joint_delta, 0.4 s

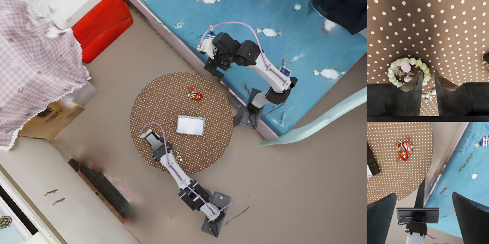R joints -11 85 110 -86 -6 -10, 279 -354 307, 48 2 -88, 1 -100 -1, 87. L joints -29 127 99 -50 5 -12, 374 75 24, 14 -18 -97, -32 -94 13, 19. Camera 272 69 1405, 5 -11 -99, -93 -36 -1

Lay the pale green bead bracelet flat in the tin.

L499502487497494500501
